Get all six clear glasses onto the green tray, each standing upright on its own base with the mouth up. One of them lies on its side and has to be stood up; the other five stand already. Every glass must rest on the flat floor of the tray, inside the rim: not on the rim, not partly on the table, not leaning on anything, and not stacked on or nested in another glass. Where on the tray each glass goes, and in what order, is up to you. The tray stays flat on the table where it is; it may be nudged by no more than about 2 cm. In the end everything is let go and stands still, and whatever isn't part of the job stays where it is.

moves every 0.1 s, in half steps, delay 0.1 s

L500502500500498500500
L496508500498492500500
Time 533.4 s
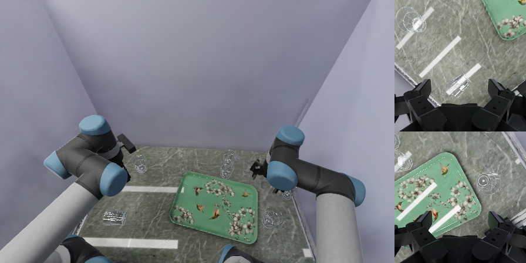C545 R570673341499600498573499431085 L420669350500600503571502430085

L492518502498482498500
L488528501496472498500
L484538501494462496500
L480546499492456496500
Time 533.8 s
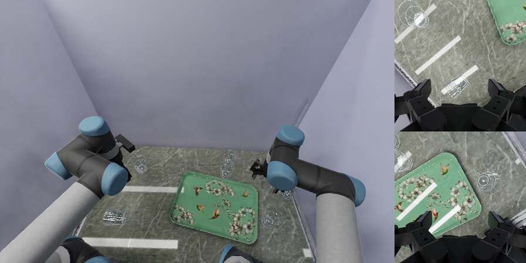C545 R570673341499600498573499431085 L419671350501600502579501439085

L476556499490448497500
L472562497488442497500
L468568496488434497500
L466570492486430497500
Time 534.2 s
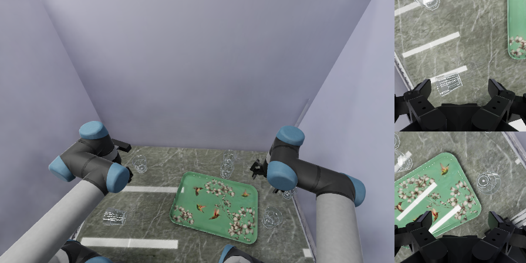C545 R570673341499600498573499431085 L415680350504600497595496468085

L463574488486426497500
L463574484484424497500
L461576482484420497500
L461576478482420497500
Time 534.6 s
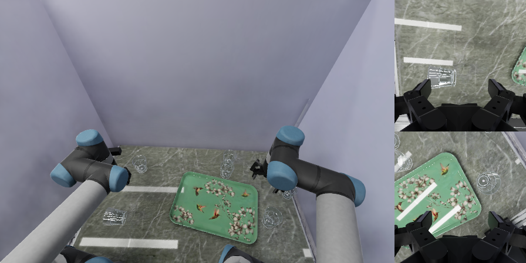C545 R570673341499600498573499431085 L409693349508599492599493515085

L461576474482420497500
L462576470480420499500
L464572468480422499500
L466568466480424499500
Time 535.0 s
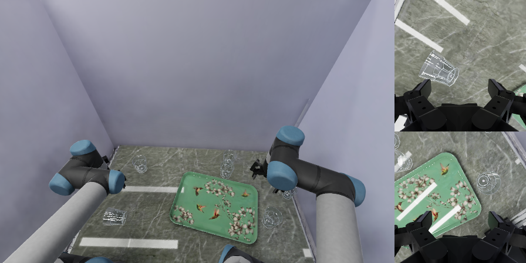C545 R570673341499600498573499431085 L402705345515598487579496561085

L470564463482428499500
L474560461480432499500
L476556463482436499500
L478548465482442499500
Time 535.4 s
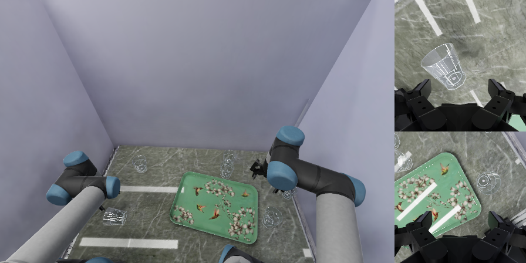C545 R570673341499600498573499431085 L396716339522596485544504590085

L482542467484448499500
L486536469486458499500
L491530474488466499500
L493524480490474501500
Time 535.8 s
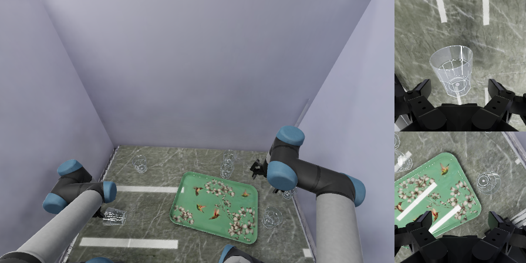C545 R570673341499600498573499431085 L393723334528595484515512598085

L495516486494484500500
L497510490496492500500
L500506492
L502504494
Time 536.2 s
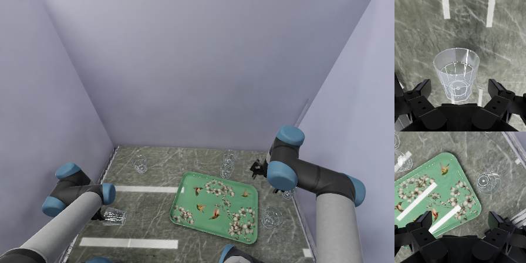C545 R570673341499600498573499431085 L393725333529594484505515599085

L500504494
L500502494
L500502496
hold
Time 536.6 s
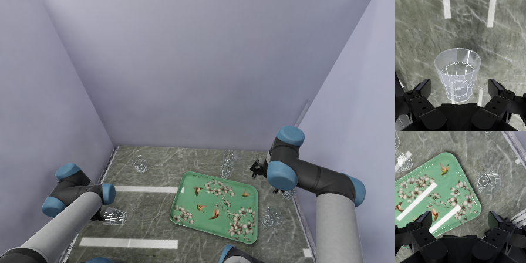C545 R570673341499600498573499431085 L392725332529594484505516599085

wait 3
L504512496
L508522492500496500500
L508524492
L508522496
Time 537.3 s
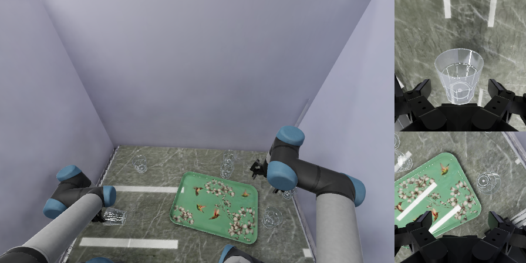C545 R570673341499600498573499431085 L393728331530594484504516599085

L508526498
L512532495
L512532495
L512530495
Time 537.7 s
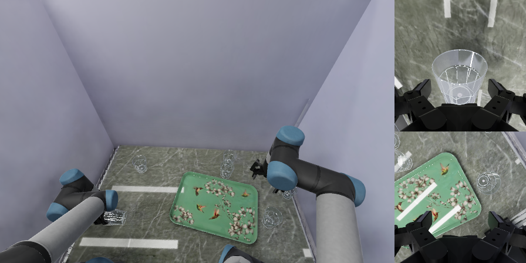C545 R570673341499600498573499431085 L395733330530594484503516599085

L510530496
L510530496
L508520498
L506512500
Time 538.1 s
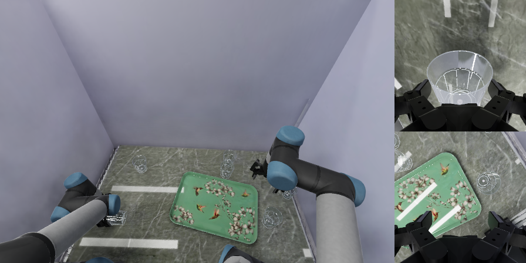C545 R570673341499600498573499431085 L396738330530594484503516599085

L504508500
L504508500
L502506500
L502502500500500500475
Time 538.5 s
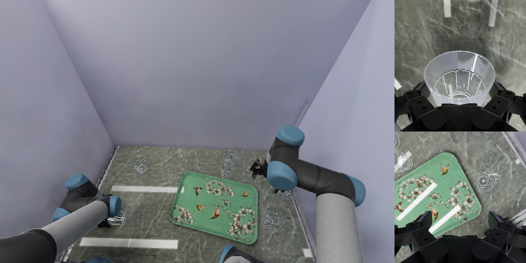C545 R570673341499600498573499431085 L397739329530594484503516599085

L500500500500500500475
L500498500500500500477
L500494500500500500484
L500484502500500500484
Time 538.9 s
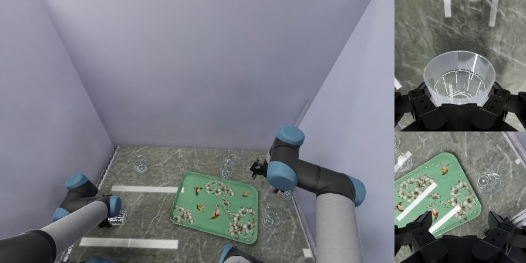C545 R570673341499600498573499431085 L397739329530594484503516599077

L500472502500500500484
L500464504
L500464504
L500464504
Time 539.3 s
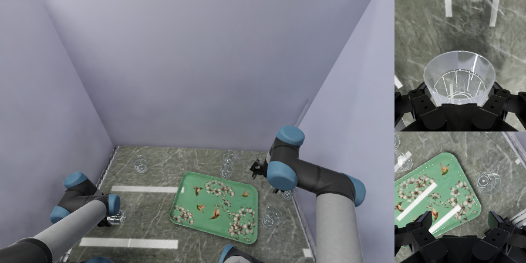C545 R570673341499600498573499431085 L397735329530594483503517599077

L500464504
L500468504
L500478506
L500490506
